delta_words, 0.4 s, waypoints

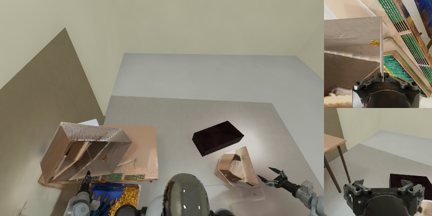R 655 962 331, -36 56 75, 89 -3 46, 101. L -453 1014 340, -27 47 84, -57 63 -53, 3. Camera 1180, 2 75 66, 100 -2 0

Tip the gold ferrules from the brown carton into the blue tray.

L left 34 down 4 near 84 tipaway 3 cw 1 tipleft 3 close 3
